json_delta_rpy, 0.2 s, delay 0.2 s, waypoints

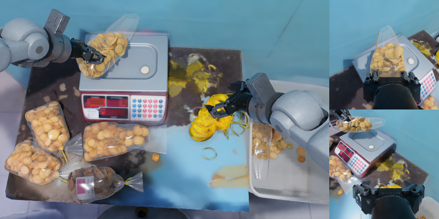R 447 -272 206, 49 38 -78, 64 -77 3, 101. L 600 86 180, 39 -40 -83, -59 -80 11, 57. Camera 114 -116 992, 34 0 -94, 0 -100 0

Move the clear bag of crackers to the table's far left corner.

{"right": {"position": {"x": -0.1, "y": 0.0, "z": 0.1}, "rotation": {"roll": 0.0, "pitch": -0.1, "yaw": 0.0}, "grip": 1.00}, "left": {"position": {"x": -10.8, "y": 23.1, "z": 0.6}, "rotation": {"roll": 0.0, "pitch": 0.0, "yaw": 9.5}, "grip": 0.45}}
